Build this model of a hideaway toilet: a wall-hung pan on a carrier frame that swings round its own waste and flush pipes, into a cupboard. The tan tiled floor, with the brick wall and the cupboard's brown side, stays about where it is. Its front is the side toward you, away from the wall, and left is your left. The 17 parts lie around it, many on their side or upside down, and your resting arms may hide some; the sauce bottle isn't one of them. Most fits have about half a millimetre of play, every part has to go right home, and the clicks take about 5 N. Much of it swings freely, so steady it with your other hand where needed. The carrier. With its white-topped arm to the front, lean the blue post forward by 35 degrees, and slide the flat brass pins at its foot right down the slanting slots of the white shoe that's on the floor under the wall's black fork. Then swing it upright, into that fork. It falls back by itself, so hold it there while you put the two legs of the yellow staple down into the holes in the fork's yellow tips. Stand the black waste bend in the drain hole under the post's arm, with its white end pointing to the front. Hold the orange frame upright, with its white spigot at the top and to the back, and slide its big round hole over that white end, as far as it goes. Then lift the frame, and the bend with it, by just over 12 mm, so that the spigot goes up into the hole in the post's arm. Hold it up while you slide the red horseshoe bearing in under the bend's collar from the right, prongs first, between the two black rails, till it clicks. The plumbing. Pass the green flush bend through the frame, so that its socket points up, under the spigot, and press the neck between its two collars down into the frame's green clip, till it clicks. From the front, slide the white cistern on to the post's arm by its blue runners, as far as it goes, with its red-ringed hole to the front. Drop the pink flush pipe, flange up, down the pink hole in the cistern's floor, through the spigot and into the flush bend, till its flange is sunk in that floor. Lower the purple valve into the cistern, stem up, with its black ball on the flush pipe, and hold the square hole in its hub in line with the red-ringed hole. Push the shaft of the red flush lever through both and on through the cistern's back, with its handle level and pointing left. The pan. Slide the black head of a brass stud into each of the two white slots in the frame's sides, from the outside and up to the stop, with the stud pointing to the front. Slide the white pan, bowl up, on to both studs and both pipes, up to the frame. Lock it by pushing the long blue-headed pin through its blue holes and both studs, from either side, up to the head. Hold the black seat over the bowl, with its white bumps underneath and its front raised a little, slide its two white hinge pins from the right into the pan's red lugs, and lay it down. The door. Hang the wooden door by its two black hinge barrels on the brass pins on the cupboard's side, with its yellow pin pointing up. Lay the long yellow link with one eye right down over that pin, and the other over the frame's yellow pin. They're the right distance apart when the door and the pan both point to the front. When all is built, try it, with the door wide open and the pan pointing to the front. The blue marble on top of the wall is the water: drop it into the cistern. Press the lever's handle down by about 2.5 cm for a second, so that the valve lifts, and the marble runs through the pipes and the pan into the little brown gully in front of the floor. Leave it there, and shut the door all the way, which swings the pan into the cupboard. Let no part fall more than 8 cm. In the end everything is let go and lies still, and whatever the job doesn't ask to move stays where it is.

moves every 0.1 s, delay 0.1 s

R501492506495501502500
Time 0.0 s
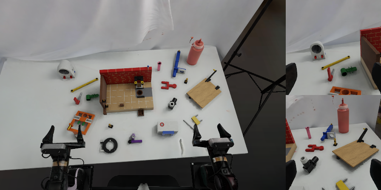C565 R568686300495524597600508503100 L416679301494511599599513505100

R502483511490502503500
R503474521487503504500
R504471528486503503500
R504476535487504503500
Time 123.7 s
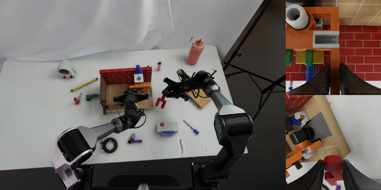C565 R527704348439579510569559459025 L483700354494551586400502492011

R505510515487519500490
R505510515487520500490
R504510514487520500490
R504510514487520500490
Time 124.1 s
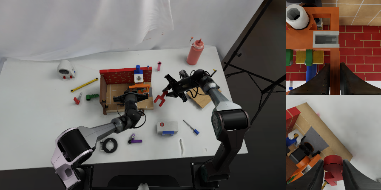C565 R528708352442580510558550436025 L483700354494551586400502492011

R504510514488520499490
R504510514488520499490
R505511514488520500490
R505511514488520500490
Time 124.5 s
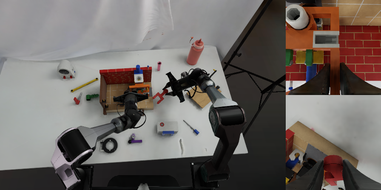C565 R528713355445583511541539418025 L483700354494551586400502492011

R503509513488520500490
R502508512488520500490
R499506510488520500490
R497504508488520500490
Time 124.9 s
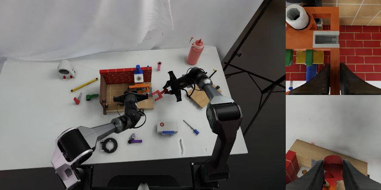C565 R528717359447584510519523405025 L483700354494551586400502492011

R495502507488520501490
R494501506488520501490
R492502506488521501490
R491503506488521500490
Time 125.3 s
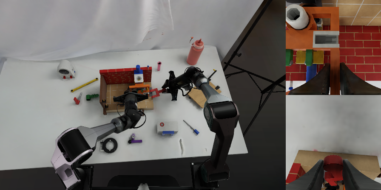C565 R526718360449585509500511401025 L483700354494551586400502492011

R491504505491515500490
R492504504495509500490
R493503504498505499490
R493502504499504499490
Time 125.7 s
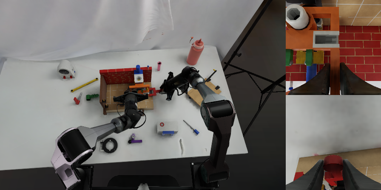C565 R523721361450586508484500401025 L483700354494551586400502492010

R493501504499504500490
R493502504499503500490
R495501504
R497499504
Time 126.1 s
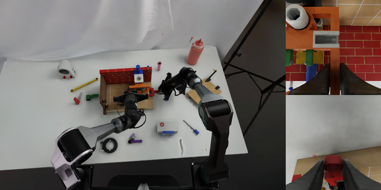C565 R521722361451587508481498402025 L483700354494551586400502492011

R499497504
R500497503
R501498503
R501498503
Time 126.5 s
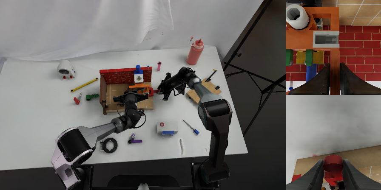C565 R520722361451587508480498402025 L483700354494551586400502492011

R501498502
hold
hold
hold
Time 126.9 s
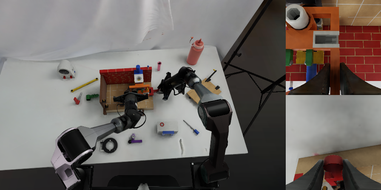C565 R520722362451587509480499402025 L483700354494551586400502492011

R499500500501501499490
R498501501
R498501501
hold
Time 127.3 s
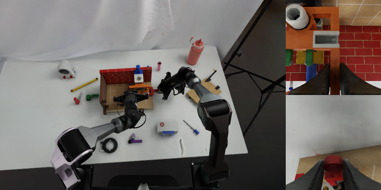C565 R520722362451587510479500402025 L483700354494551586400502492011

hold
hold
R500500499501500500490
hold
hold
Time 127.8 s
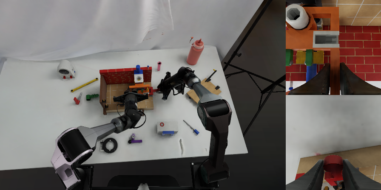C565 R520722362452587511479500402025 L483700354494551586400502492011

hold
hold
hold
hold
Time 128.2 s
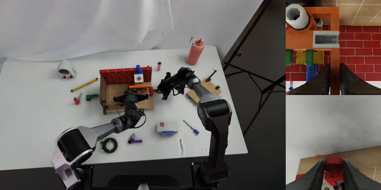C565 R520722362452587511479500402025 L483700354494551586400502492011

hold
hold
hold
hold
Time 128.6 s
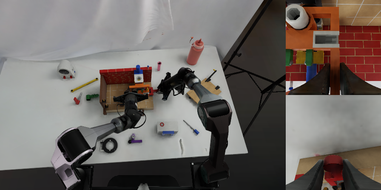C565 R520722362452587511479500402025 L483700354494551586400502492011

R499500501
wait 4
R500500500501500500490
hold
R497499500
R494499499
R492500499
R491500499
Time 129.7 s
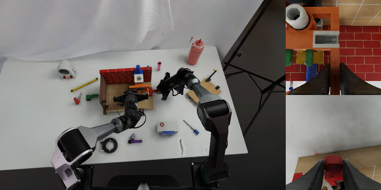C565 R518722362452587511480501402025 L483700354494551586400502492011

R494500500
R498500501
hold
hold
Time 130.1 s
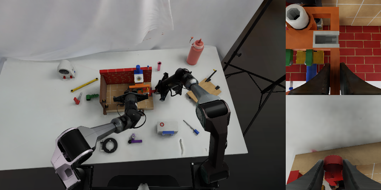C565 R516722361452587511480502402025 L483700354494551586400502492011

hold
R497500501
R494500501
R495499501
R497500501
hold
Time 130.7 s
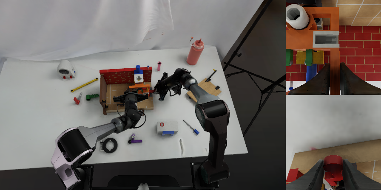C565 R515722361451587512479501402025 L483700354494551586400502492011

hold
R498501500
R495500500
R493500500
R492501500
R491502500
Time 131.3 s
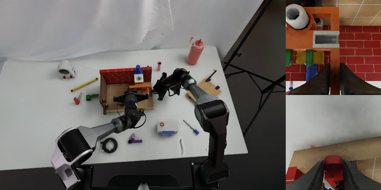C565 R514722361452587512479502402025 L483700354494551586400502492011

R490501500
R490501500
R490501500
R491501500
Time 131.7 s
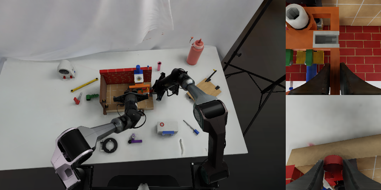C565 R512722361452587512479502402025 L483700354494551586400502492011

R492501499
R494501500
R494501500
R495501500
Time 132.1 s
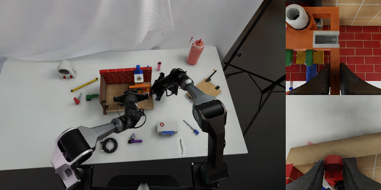C565 R511722361452587512479502402025 L483700354494551586400502492011

R495501500
R496501500
R498501500
hold
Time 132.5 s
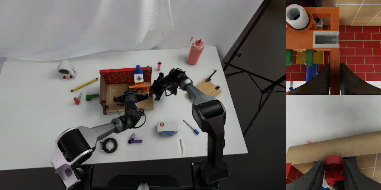C565 R510722361452587512480502402025 L483700354494551586400502492011

hold
R497500499
R494499498
R491498497500499501490
R490498496
R490498496500498501490
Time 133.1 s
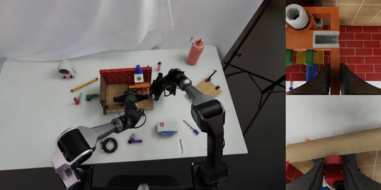C565 R508722361452587512479502402025 L483700354494551586400502492011

R490498496
R493498496500499501490
R492498496
R490498496500498501490
R488498495
R487497494
R487497495
R487497495
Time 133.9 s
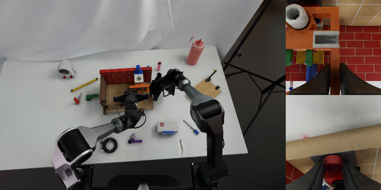C565 R507722361452587512479502402025 L483700354494551586400502492011

R487497495
R487497495
R487497495
R487497495
R488498495
R488498495
R488498495
R488498495
R488498494
R488498494
R488498494
R490498496
R493499497
R496499498500500501490
R499500500
R499500500500500500490
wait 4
R499500500500500500514
R499499500500500500509
R499499500500500500506
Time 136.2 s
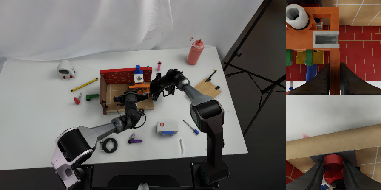C565 R506722362452587513479503402030 L483700354494551586400501492011

R501500497 L502500500
R501500497 L502500500
R501500497 L502500500
R501500497 L502500500
R501500498
R501500498
R501500498
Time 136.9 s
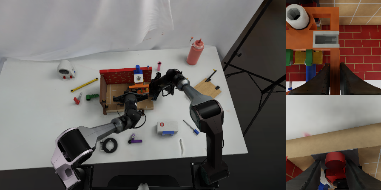C565 R506722362452587513479503402034 L482700354493550586400500492010

R501500498
R501500498
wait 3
L501500500500501499517
L501500500500501500517
L500500500500501501512
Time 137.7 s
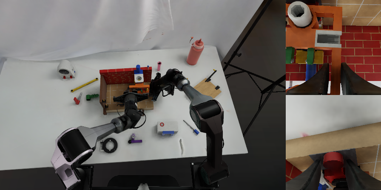C565 R506722361452587511480502402033 L483700355495551586400504492020

R503499505 L497501500500501504500
R503500504 L497501500500501504500
R503500504 L497501500500501504500
R502500504 L497501500500501503500
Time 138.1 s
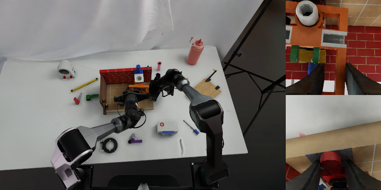C565 R506722360452587511480501402033 L484700355496551586400504493026

R502500504 L497501499
R509497503 L497501499
R515494502 L497501499
R518493501 L497501499
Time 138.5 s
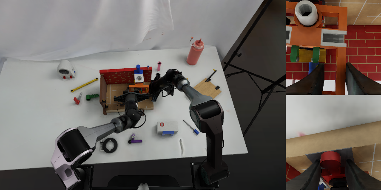C565 R506721360451587511480502402033 L484699355496550586400503494026

R517495501 L497502500
R517497501 L497502500
R516498500 L498502500
R516498500 L499501500
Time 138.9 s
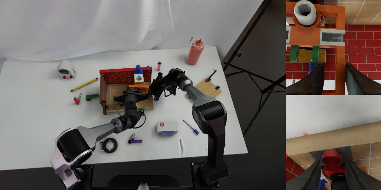C565 R508719360451586512480502402033 L484699354496550586400502494026

R516498500
R516498500
R516498501
R514499501
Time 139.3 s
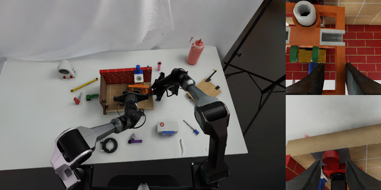C565 R511718359451586512480502402033 L483699354496550586400502494026

R511500502
R509501502
R509502502
R509502502
R509502502
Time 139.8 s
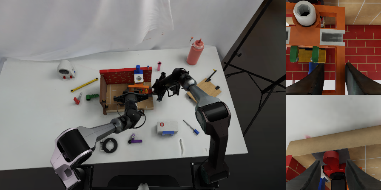C565 R512717359451586512480502402033 L483699354496550586400502494026

R507501502
R504501501
R502501500
hold
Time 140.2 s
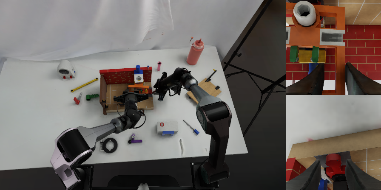C565 R514717360451586512479502402033 L483700354496550586400502494026

hold
L499495491
L499489482500498500500
L500488480
L501491483
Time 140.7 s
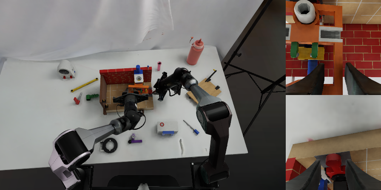C565 R514717360451586512479502402033 L483697352495550586400503492026

L501495487
L500497489
L501497489
L501497489
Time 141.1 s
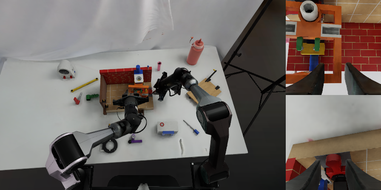C565 R514717360451586512480502402033 L483695348494550586400503491026

L501497491
L501498494
L500499496
L500500497
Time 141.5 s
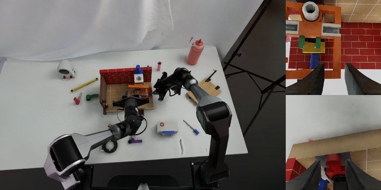C565 R514717360451587512480502402033 L483694346494550586400503491026

L501501497
L501501497
L501501497
L501500498
L500500499
hold
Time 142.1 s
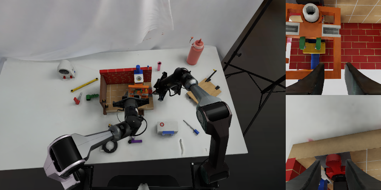C565 R514717360451587512480502402033 L483694346494550586400502492026

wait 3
L501488501500500500524
L501477502501499500524
L498460504500498500512
L496449505500497499500
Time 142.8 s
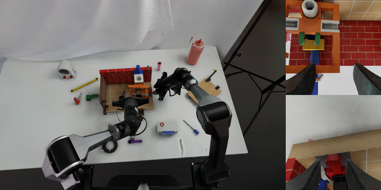C565 R514717360451587512480502402033 L483690346493550586400501491049

L482460508496493496500
L470475512492487494500
L461496516489483492500
L461507516489482491500
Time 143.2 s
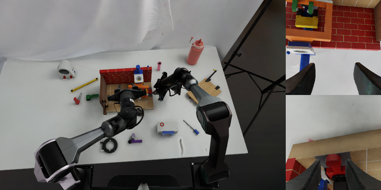C565 R514717360451587512480502402033 L478679348488555583402505482050

L462513514490482490500
L464514513491482490500
L464515512491481490500
L465516512491481489500
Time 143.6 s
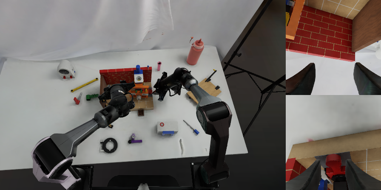C565 R514717360451587512480502402033 L464682351478566572409512460050

L467517510491482489500
L468518509491482488500
L469517508491482488500
L470516508492482488500
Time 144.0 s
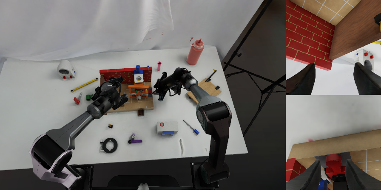C565 R514717360451587512480502402033 L452687353472575560422518440050

L471515507492482487500
L472515506493482487500
L473514506493482486500
L474514506494481486500
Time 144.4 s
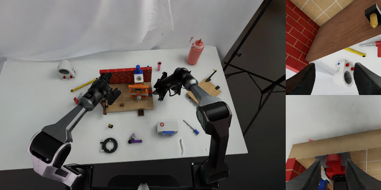C565 R514717360451587512480502402033 L442692354472584547439522424050

L475513506495481486500
L475512505495482486500
L476510505496482485500
L477509506496482485500
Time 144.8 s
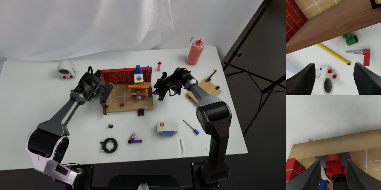C565 R514717360451587512480502402033 L433695354476590536460524412050

L478508507497482484500
L478507507497482484500
L478506507498482484500
L478506508499482484500
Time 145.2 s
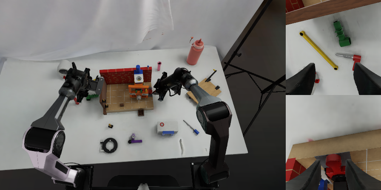C565 R514717360451587512480502402033 L425698354485595528484525405050

L478507509499482484500
L478508510498482484500
L483520509494485488500
L487533508490488491500
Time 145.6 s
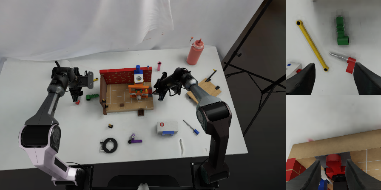C565 R514717360451587512480502402033 L418700356496597523508523403050

L491533507490492493500
L495532505490495495500
L497528504492497497500
L497525504493498498500
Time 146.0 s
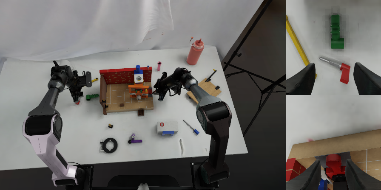C565 R514717360451587512480502402033 L416711356501599511516510402050

L497522504494498499500
L497514504496498499500
L498512504
L498511504
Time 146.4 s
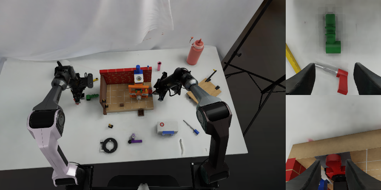C565 R514717360451587512480502402033 L416717356502600503516503401050

L498511504499498499500
L498512505
L499513504499498499500
L499512506
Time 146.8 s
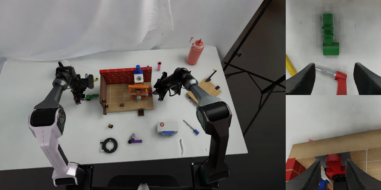C565 R514717360451587512480502402033 L416720355502600501516500401050

L498510506
L498507506
L498505506
L498505505
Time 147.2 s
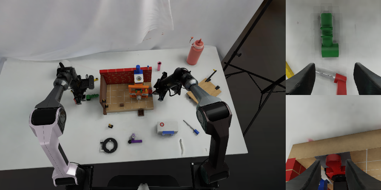C565 R514717360451587512480502402033 L416721355502600500516499401050

L498505505
L499504504
L499502503
L499500502
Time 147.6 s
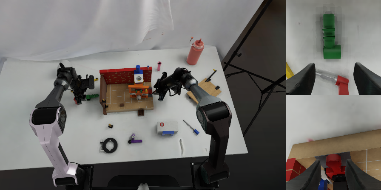C565 R514717360451587512480502402033 L416723356503600500517500401050

hold
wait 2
L500508502499501501500
L500516503
L501519502
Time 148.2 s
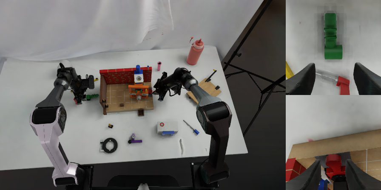C565 R514717360451587512480502402033 L415725356503600500518499402050

L500514502
L500512500
L500512498
L500512497
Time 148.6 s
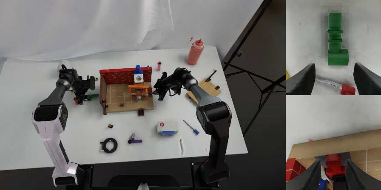C565 R514717360451587512480502402033 L415729358503600501518500402050

L500509496
L500509496
L501510496
L501511495
